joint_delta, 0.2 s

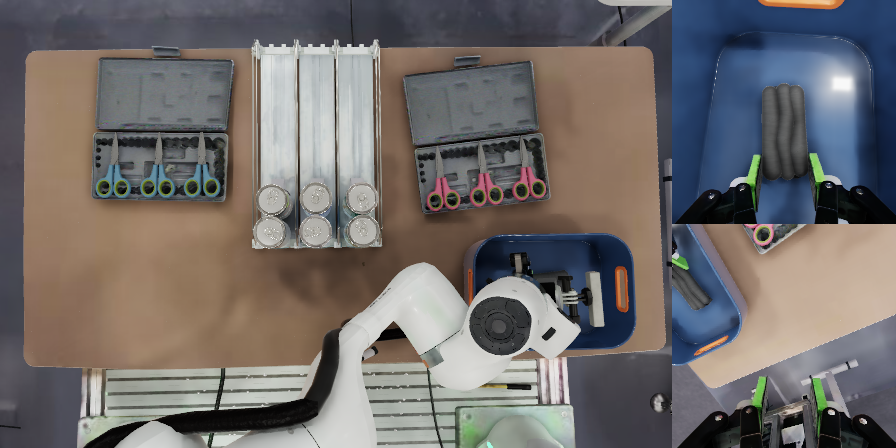R joints 7 -5 -22 -110 -4 105 -77, 513 -565 241, -1 -2 -100, 89 -45 0, 43. L joints -58 49 -8 -73 -11 149 31, 357 -374 29, 4 -49 -87, -100 -9 0, 43. Camera 442 1 856, 5 -3 -100, -1 -100 3

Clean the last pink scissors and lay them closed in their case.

R500500500500500500500499 L501500498497499503501519
